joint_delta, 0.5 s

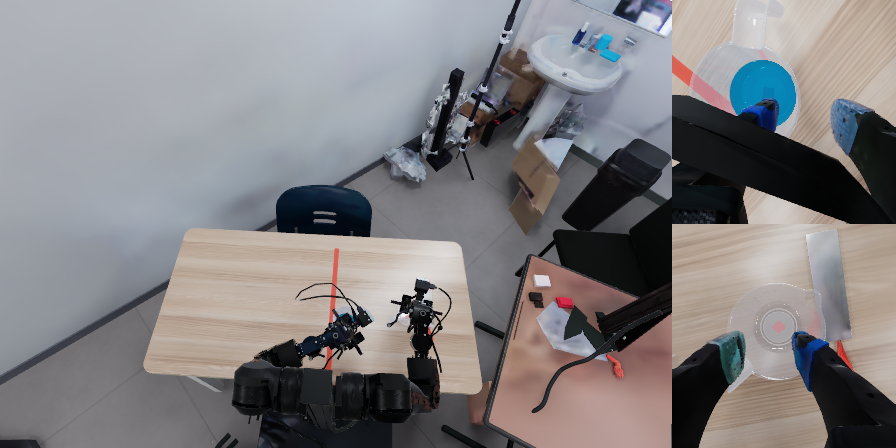R joints 11 33 3 92 29 -11 -73, 343 -284 152, 50 -9 -86, -18 -98 0, 29. L joints -25 -4 64 93 -13 11 73, 252 -82 117, 39 -30 -87, -79 -59 -15, 34. Camera -118 -34 1354, 54 3 -84, 6 -100 1

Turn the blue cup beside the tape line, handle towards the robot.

R500503498500503497502501 L503503505465498499466499
